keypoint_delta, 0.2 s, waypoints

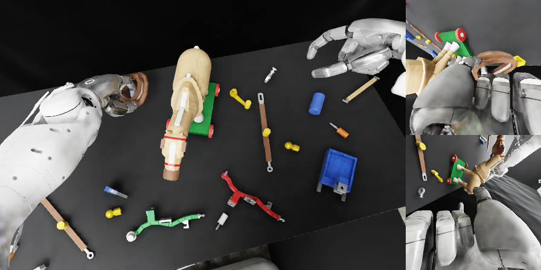R 228 453 310, -71 68 -18, -10 -35 -93, 47, tips -45 -73 196, -41 -128 197, -18 -80 94, 2 -81 88, 23 -81 82. L -183 634 328, 37 92 11, -27 -1 96, 8, tips -35 91 189, -36 107 191, -17 77 97, 3 78 91, 24 78 85. Camera 727, 0 94 34, 100 0 0

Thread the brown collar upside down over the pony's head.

R432479495510509504524522490t500500500i500500500 L480501486545473510545472527t500500500
